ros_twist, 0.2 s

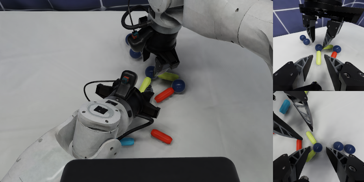R 496 -18 54, -11 18 -98, 87 50 0, 46. L 434 12 51, 72 -34 -61, -42 -91 0, 34. Camera 4 3 854, 46 2 -89, 1 -100 -2

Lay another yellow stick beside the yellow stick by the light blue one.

right_twist: {linear: {x: 0.000, y: -0.005, z: -0.001}, angular: {x: 0.00, y: 0.00, z: 0.00}}
right_gripper: {position: 0.047}
left_twist: {linear: {x: -0.001, y: -0.004, z: 0.004}, angular: {x: -0.01, y: -0.02, z: -0.01}}
left_gripper: {position: 0.033}
